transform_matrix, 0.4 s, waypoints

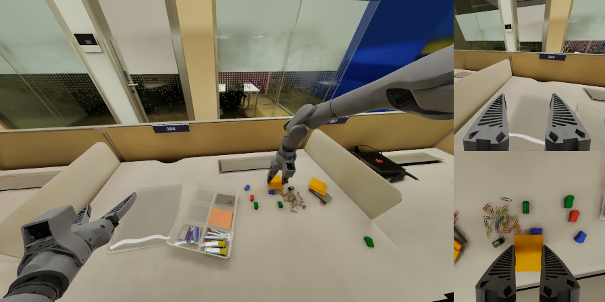R 510 -252 45, -1 0 -100, 10 100 0, 72. L 285 411 234, 86 32 -39, 35 -94 0, 119. Base. Camera 56 27 631, 78 0 -62, 0 -100 0
right matrix: -0.995 0.097 -0.005 0.510 0.097 0.995 0.000 -0.252 0.005 -0.001 -1.000 0.045; gripper: 0.072
left matrix: 0.369 0.352 0.860 0.285 0.136 -0.936 0.325 0.411 0.919 -0.003 -0.393 0.234; gripper: 0.119
base: 0.000 0.000 0.000

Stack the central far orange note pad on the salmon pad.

right matrix: -0.943 0.333 -0.010 0.491 0.333 0.943 0.004 -0.216 0.011 0.001 -1.000 0.083; gripper: 0.062
left matrix: 0.369 0.353 0.860 0.285 0.135 -0.936 0.326 0.410 0.920 -0.004 -0.393 0.234
